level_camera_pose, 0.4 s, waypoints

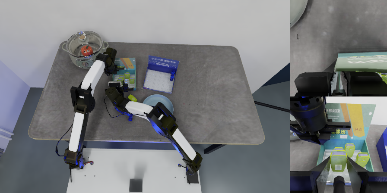R -137 890 576, -3 33 94, 100 -2 4, 31. L -195 923 670, 0 94 34, 100 -1 2, 2. Camera 981, 2 88 47, 100 -2 0
R466722394497533594600498504031 L451731418500594534600499502002

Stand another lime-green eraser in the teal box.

R466727401498531595600499503019 L451731418500594534600499502000
